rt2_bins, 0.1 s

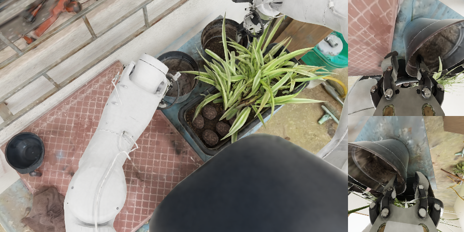R 432 -482 111, 4 21 -98, -42 -88 -21, 44. L 443 -146 113, 3 -21 -98, 37 -91 20, 44. Camera 191 12 1040, 18 -14 -97, -62 -79 0

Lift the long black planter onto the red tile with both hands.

0 129 128 129 128 127 129 161 128 128 128 128 128 128 161
